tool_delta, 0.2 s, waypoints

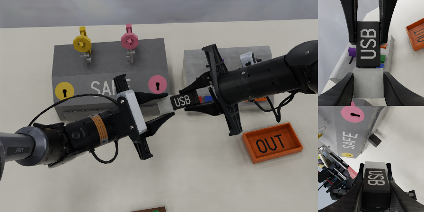R 58 557 381, -77 61 15, 31 58 -76, 27. L 9 589 385, 83 22 51, 31 57 -76, 32. Camera 729, 0 84 55, 100 0 0

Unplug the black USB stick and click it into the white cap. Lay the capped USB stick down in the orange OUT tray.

R500499500500500501473 L502499500500500500468
